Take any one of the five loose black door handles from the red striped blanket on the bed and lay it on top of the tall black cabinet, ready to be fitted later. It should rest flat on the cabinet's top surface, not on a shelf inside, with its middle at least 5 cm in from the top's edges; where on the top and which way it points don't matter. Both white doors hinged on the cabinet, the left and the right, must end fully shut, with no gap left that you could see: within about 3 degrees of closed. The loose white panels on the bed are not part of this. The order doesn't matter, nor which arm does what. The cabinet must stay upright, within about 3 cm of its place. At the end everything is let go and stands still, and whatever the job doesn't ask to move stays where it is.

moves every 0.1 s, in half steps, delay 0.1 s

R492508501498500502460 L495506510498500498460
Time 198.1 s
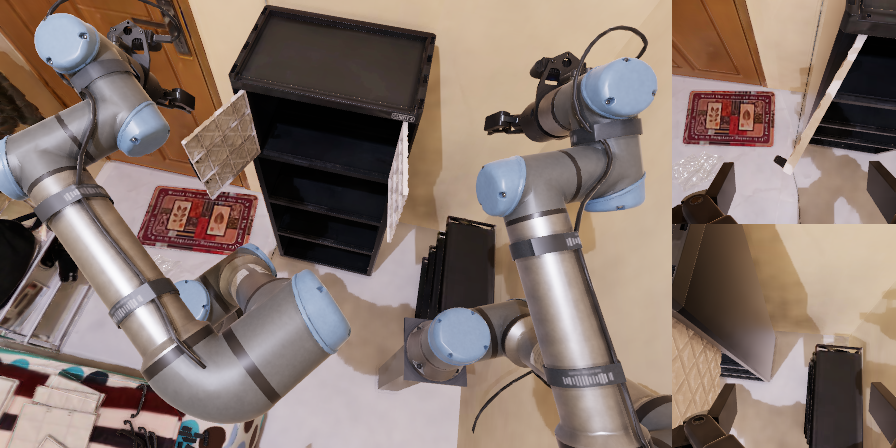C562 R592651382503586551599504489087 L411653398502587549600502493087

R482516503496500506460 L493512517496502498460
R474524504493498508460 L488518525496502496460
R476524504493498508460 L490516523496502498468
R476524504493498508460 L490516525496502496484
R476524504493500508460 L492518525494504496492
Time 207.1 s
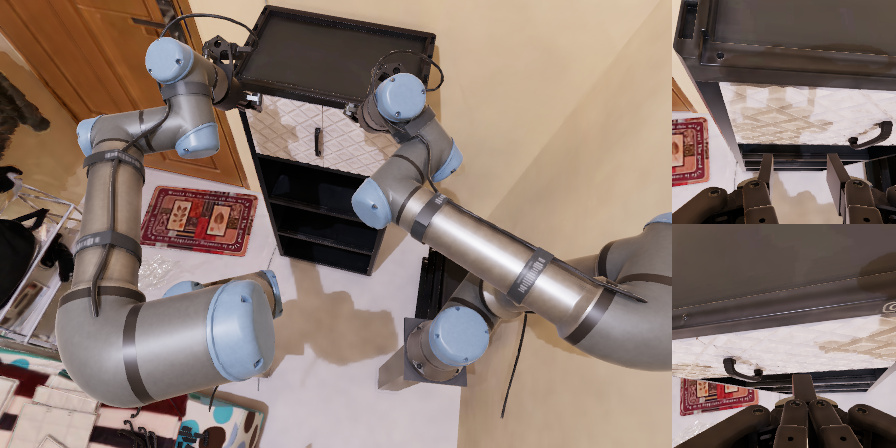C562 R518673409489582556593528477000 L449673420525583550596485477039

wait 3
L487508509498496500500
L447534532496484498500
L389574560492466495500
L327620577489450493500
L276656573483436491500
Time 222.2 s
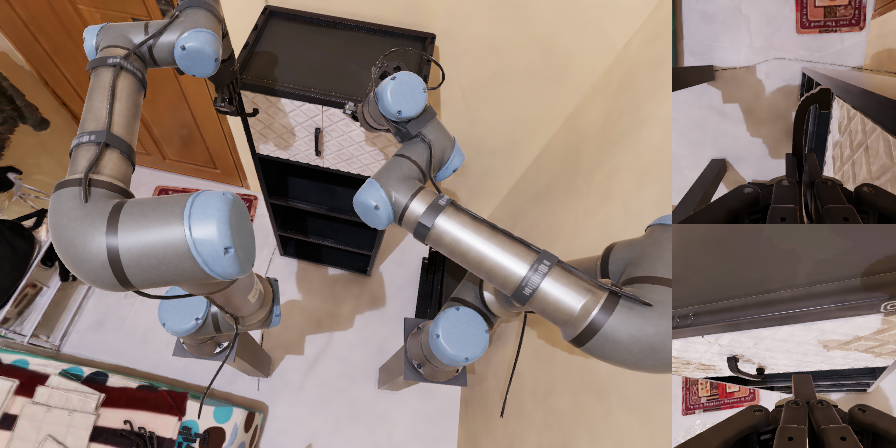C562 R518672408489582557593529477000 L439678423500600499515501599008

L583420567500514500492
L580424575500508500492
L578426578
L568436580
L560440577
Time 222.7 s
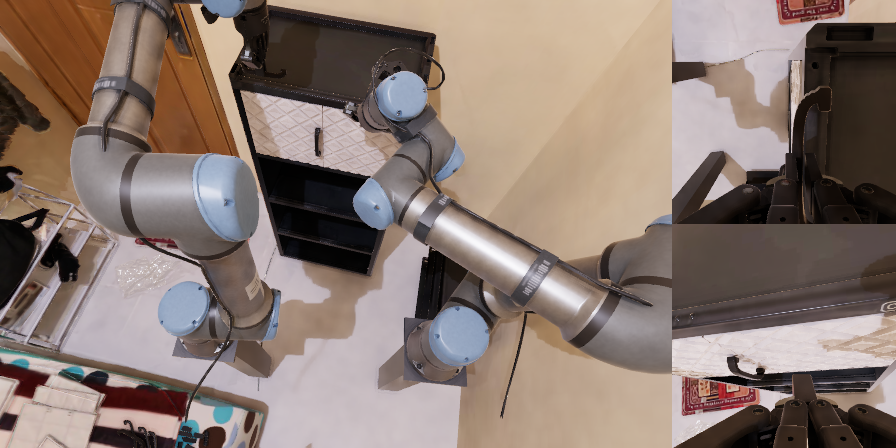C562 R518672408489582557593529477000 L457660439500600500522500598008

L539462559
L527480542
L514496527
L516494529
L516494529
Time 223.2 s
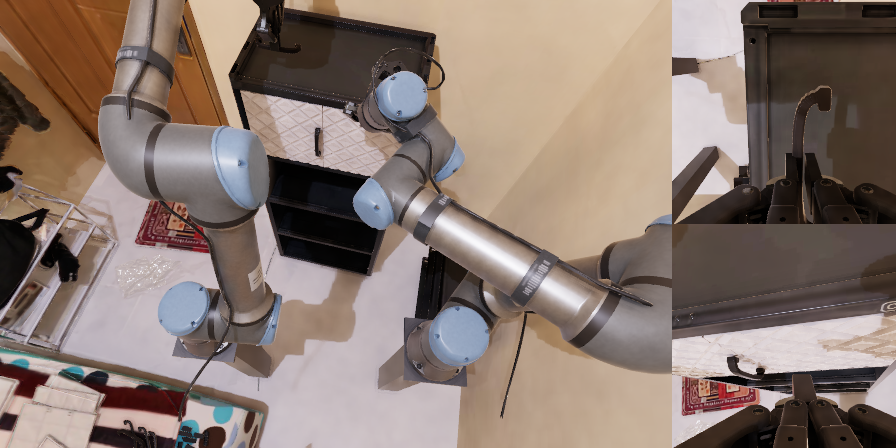C562 R518672408489582557593529477000 L465654451500600499522501598008

L510496521
L507510515
L505522510
L507530515
L507532515
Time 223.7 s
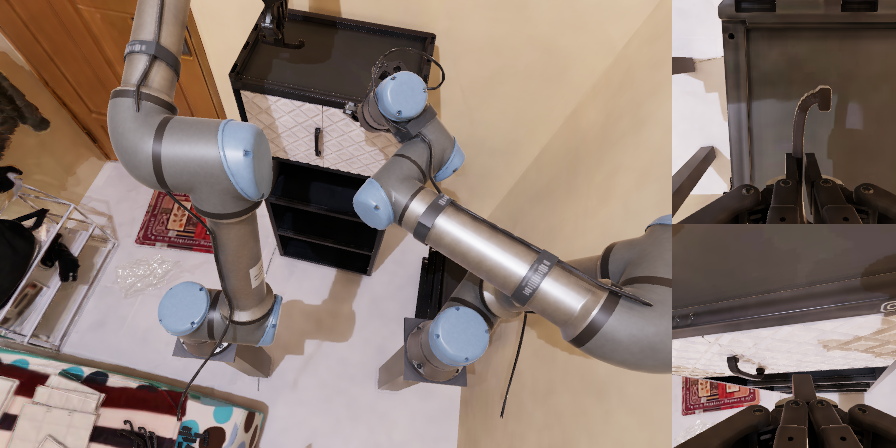C562 R518672408489582557593529477000 L466655455500600500522500598008

L505532514
L503532508
L504528504
L502526502
L502520502
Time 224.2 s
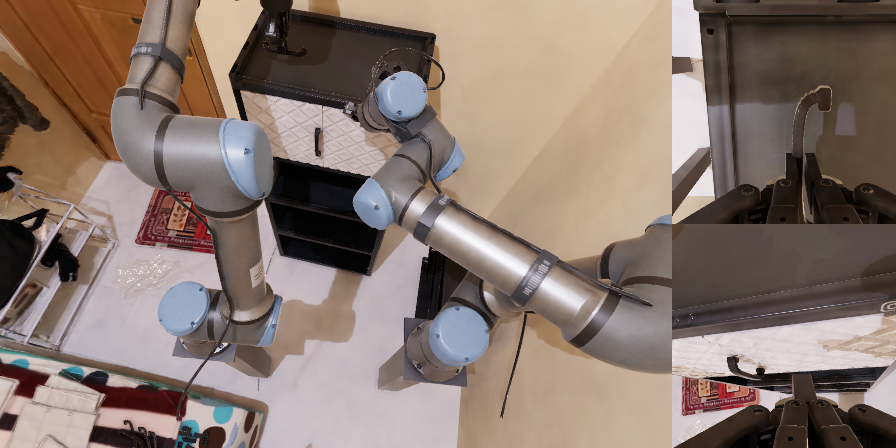C562 R518672408489582557593529477000 L467662457500600499522501598008

L502518502
L502516502
L502514500
L502512500
L502510500
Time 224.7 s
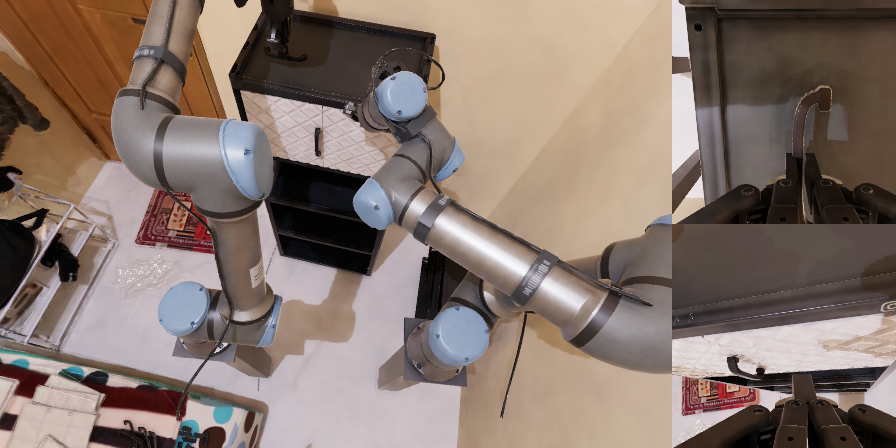C562 R518672408489582557593529477000 L467666458500600499522501598008

L500508500
L500512498
L500508498
L500508500
L500506500
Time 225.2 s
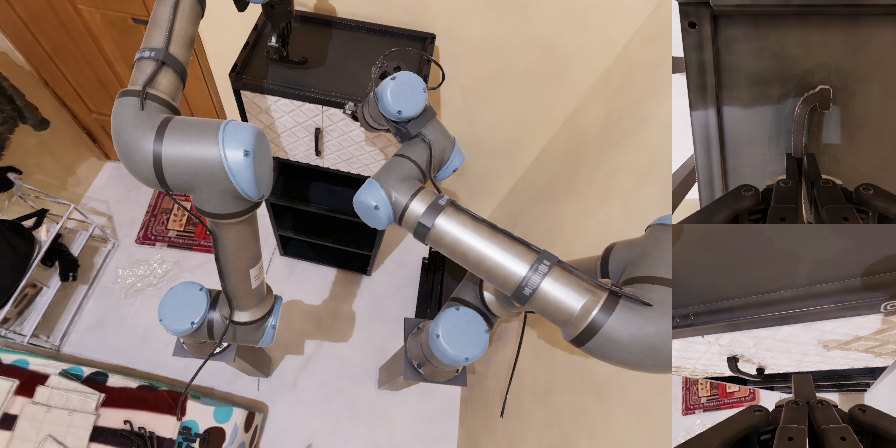C562 R518672408489582557593529477000 L467669458500600499522501598008

L500506500
L500504500
L500504500
L500504500
L500504498
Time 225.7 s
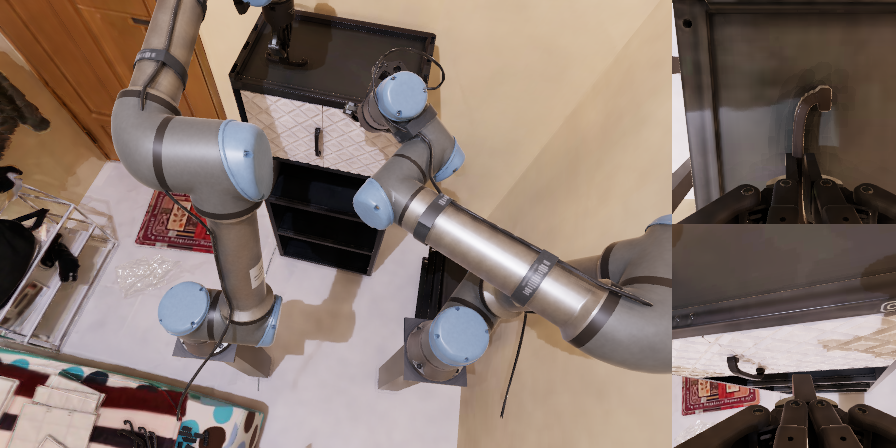C562 R518672408489582557593529477000 L468670458500600499522501598008

L500502498
L500504498
L502504500
L502504500
L500504500
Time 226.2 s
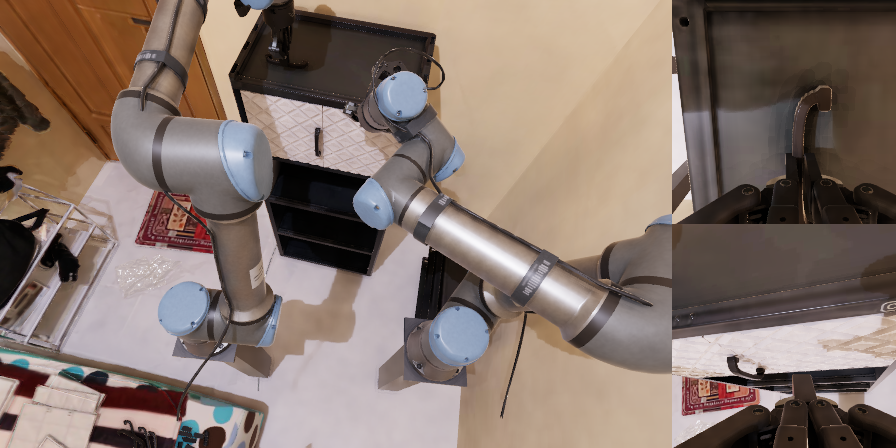C562 R518672408489582557593529477000 L468671458500600499522501598008

L500506500
L500504500
hold
hold
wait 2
L500500500500502500532
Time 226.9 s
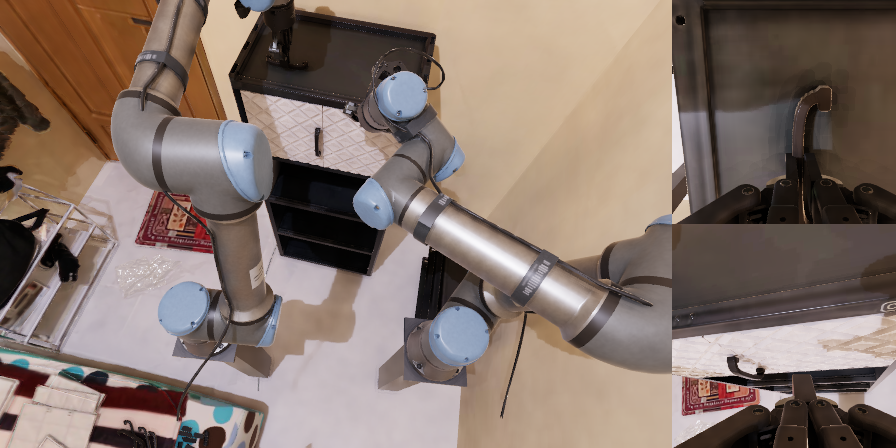C562 R518672408489582557593529477000 L468672458500600499522501598008

L500500500500502500532
L500498500500502500532
L500498500500500500521
L500486500500500500508
L500474500
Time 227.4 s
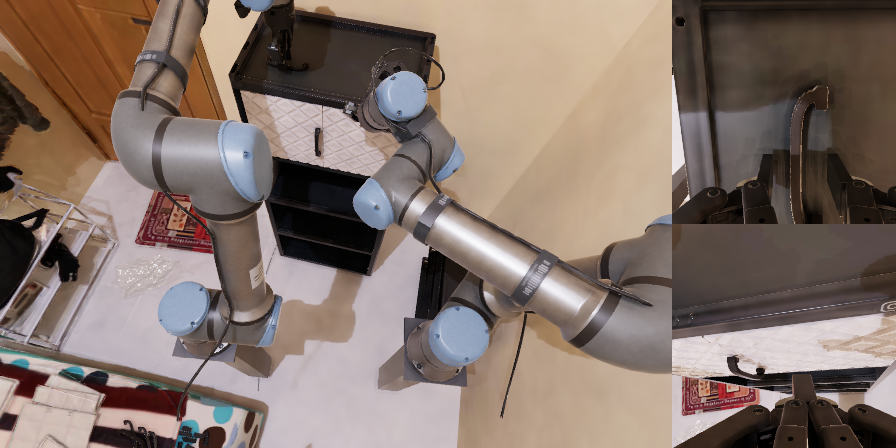C562 R518672408489582557593529477000 L468672458500600499523501597039

L500440500
L500418500
L500400502
L500406502
L500442502
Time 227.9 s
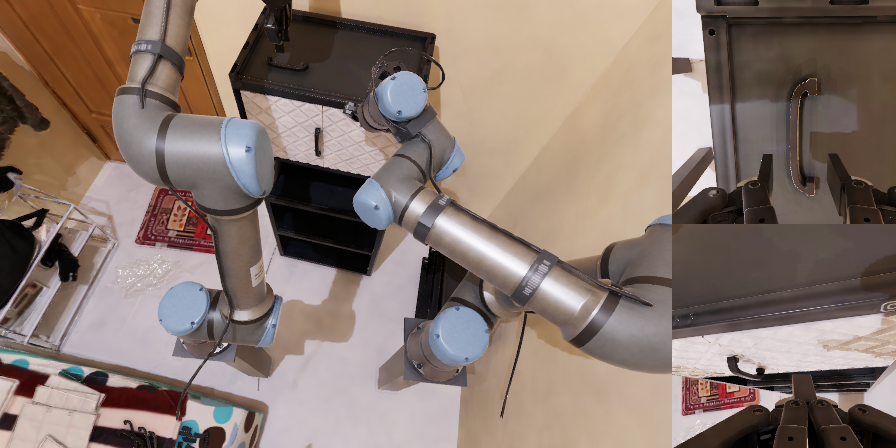C562 R518672408489582557593529477000 L468656457500600500523500597039

L500478502
hold
hold
hold
hold
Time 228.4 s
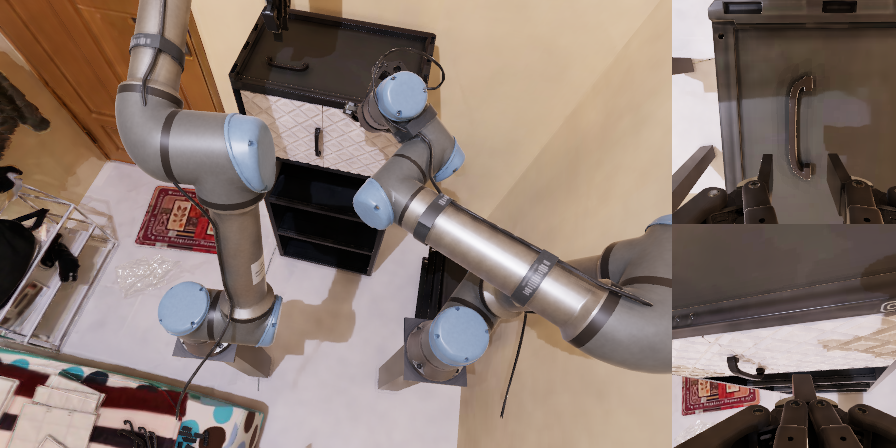C562 R518672408489582557593529477000 L468651458500600500523500597039

hold
hold
hold
hold
hold
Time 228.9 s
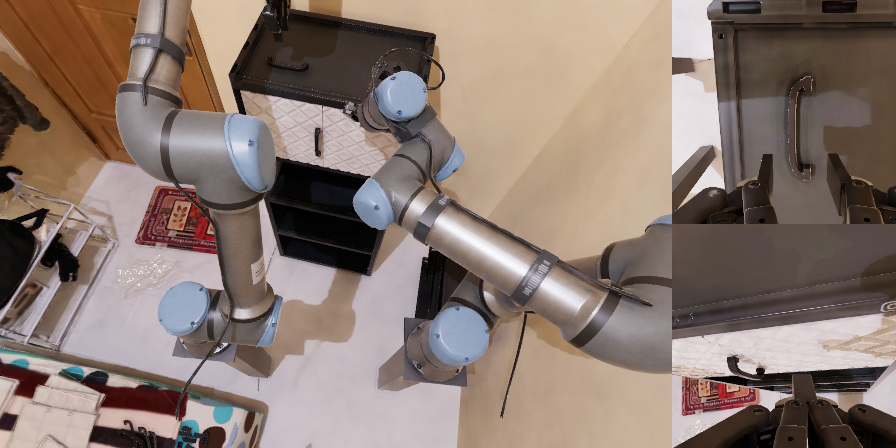C562 R518672408489582557593529477000 L468651458500600499523501597039

hold
hold
hold
hold
hold
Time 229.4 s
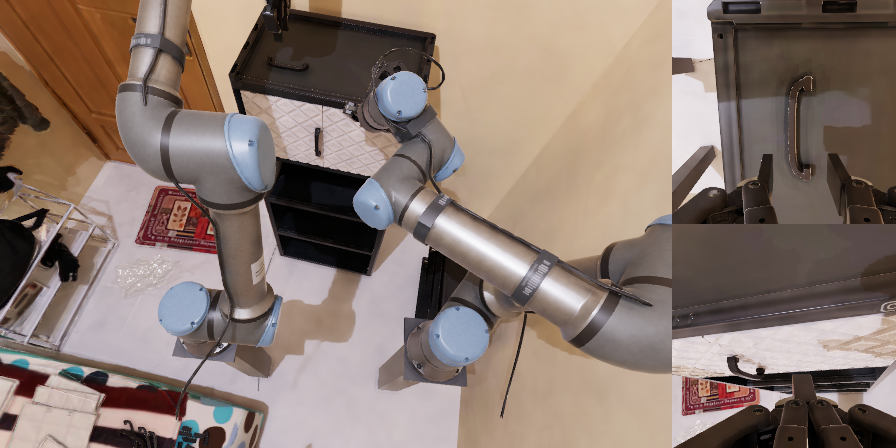C562 R518672408489582557593529477000 L468651458500600499523501597039

done
